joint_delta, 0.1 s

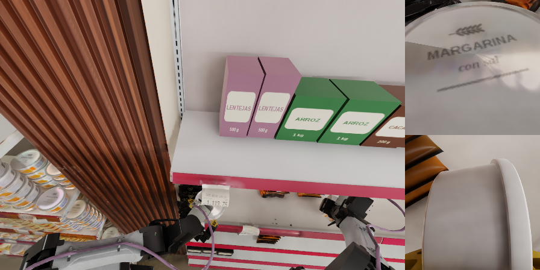R joints -41 79 46 -16 -2 -9, 277 -548 110, 51 -41 -75, -55 -83 8, 48. L joints -69 67 40 -9 -29 -13, 198 23 171, 71 -49 -51, -61 -79 -9, 93. Camera -56 29 852, 71 3 -71, 6 -100 3

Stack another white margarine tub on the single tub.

R500500500500500500457 L552389475418632565489
